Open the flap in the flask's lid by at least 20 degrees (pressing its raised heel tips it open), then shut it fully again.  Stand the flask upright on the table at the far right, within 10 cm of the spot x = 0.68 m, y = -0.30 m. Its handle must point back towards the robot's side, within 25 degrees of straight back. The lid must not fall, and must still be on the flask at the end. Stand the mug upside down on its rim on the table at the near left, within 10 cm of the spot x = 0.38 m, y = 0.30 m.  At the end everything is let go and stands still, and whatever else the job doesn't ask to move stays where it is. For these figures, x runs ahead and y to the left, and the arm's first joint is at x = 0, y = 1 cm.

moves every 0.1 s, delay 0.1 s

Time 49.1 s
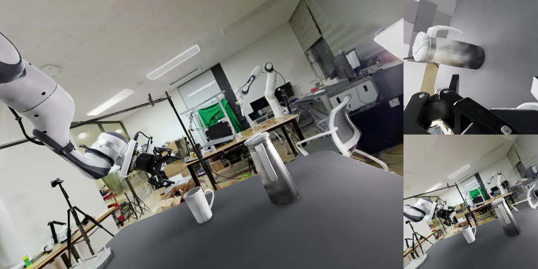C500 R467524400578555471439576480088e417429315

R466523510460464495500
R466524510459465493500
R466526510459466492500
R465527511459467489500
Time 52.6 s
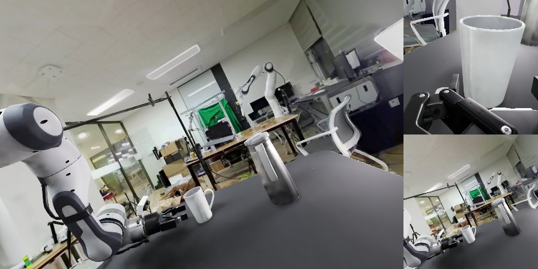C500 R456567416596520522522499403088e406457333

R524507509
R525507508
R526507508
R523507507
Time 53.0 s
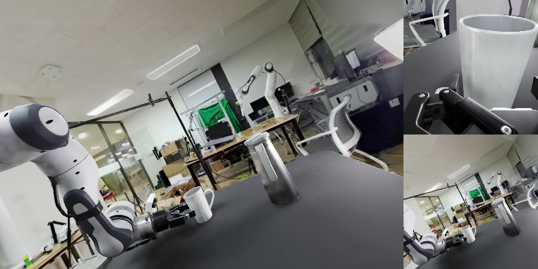C500 R463568418596520522522500403088e409458334

R520506507
R512505505
R506503504
R502502503
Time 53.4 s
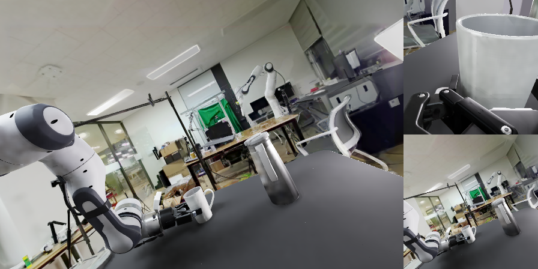C500 R469570419596520522522499402088e411460335

R500502502
R500502502
hold
hold
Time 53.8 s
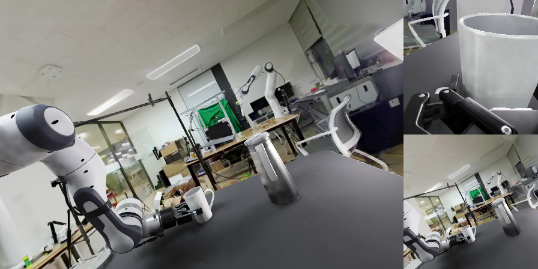C500 R469570420595520522523499403088e411460335

hold
hold
hold
hold
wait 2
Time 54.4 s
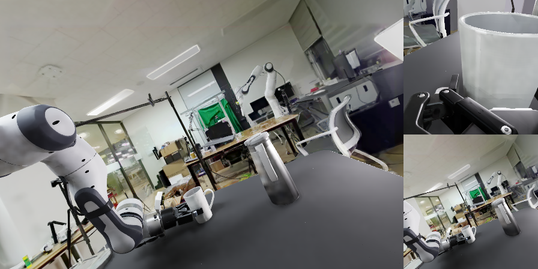C500 R469570420595520523523499403088e412461335

hold
hold
hold
R500499499500501500460
R500499499500501500460
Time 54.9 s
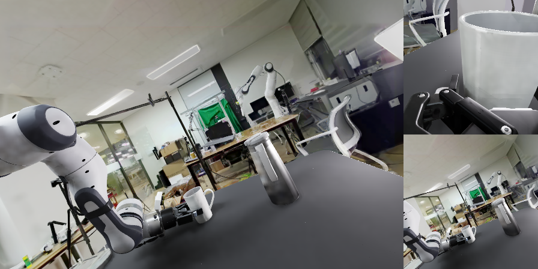C500 R469570420595520522523499403086e412461335

R500499499500501500460
R500499499500501500460
R500499499500500500460
R500499499500500500460
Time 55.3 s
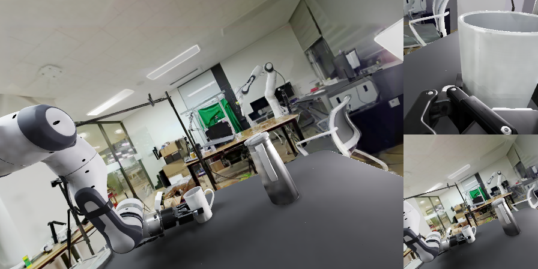C500 R469570420595520522523500403077e412461335

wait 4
R500487499
R500474499
R497459497499500502490
R495446495498500504490
R484445487494500512490
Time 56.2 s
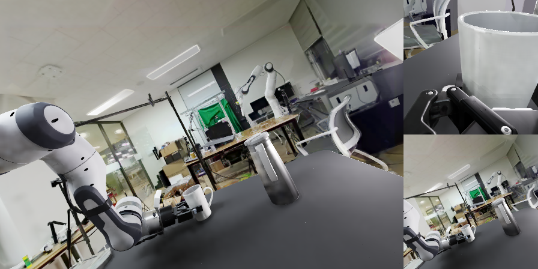C500 R469567421595521523523500403077e412458334

R474449478490500520490
R459461467485499531490
R449471459482498538490
R442477454480497543490
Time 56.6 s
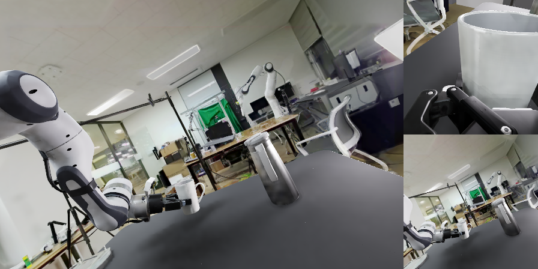C500 R460558419588544519523496403077e415443326

R440480452480496545490
R440481453480495545490
R440483454480495545490
R440484456481495545490
